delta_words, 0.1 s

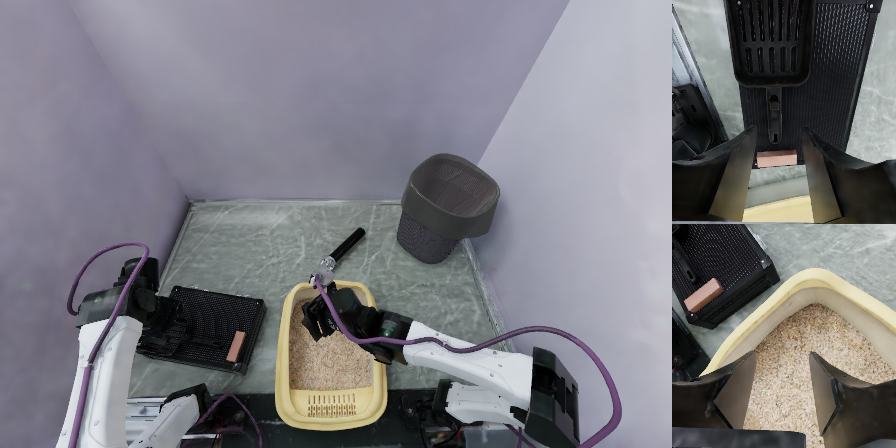R -43 681 251, -70 51 50, 66 19 73, 54. L -387 672 213, -39 91 15, 15 -10 98, 45. Camera 858, 2 78 63, 100 -3 0

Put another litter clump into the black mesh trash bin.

R left 17 down 36 cw 1 tipleft 3 L right 0 tipaway 0 open 1
